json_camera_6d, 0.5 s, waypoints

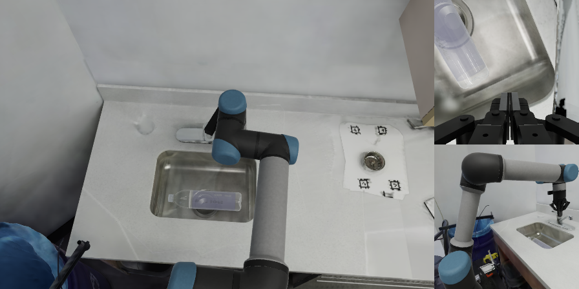R 61 21 1223, 7 47 88, 47 -79 39, 1. Camera 1252, 0 -45 -89
{"arm": {"position": [0.061, 0.021, 1.223], "rotation": [-0.879, -0.387, 0.280, 0.472, -0.792, 0.388], "gripper": 0.001}}

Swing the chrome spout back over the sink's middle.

{"arm": {"position": [0.089, -0.035, 1.212], "rotation": [-0.819, -0.512, 0.261, 0.574, -0.729, 0.372], "gripper": 0.000}}
